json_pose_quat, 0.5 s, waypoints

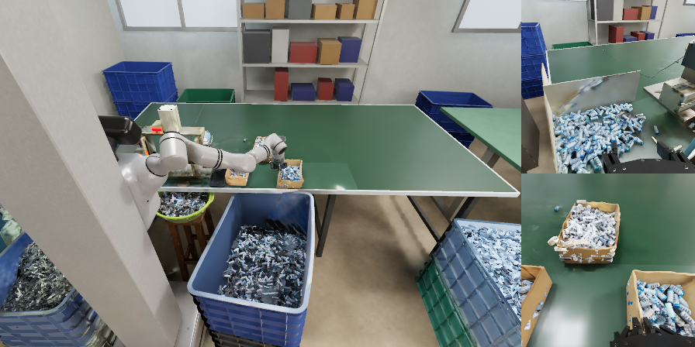R 441 -595 64, 58 -7 -81, 1 -100 10, 10. L 332 412 178, 74 -33 -59, -40 -92 2, 64. Camera -673 -540 876, 80 3 -61, 4 -100 0
{"right": {"position": [0.441, -0.595, 0.064], "rotation": [0.045, 0.952, 0.020, 0.304], "gripper": 0.010}, "left": {"position": [0.332, 0.412, 0.178], "rotation": [0.100, 0.873, -0.178, 0.444], "gripper": 0.064}}

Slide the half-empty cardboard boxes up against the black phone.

{"right": {"position": [0.441, -0.559, 0.059], "rotation": [0.036, 0.954, 0.025, 0.298], "gripper": 0.007}}
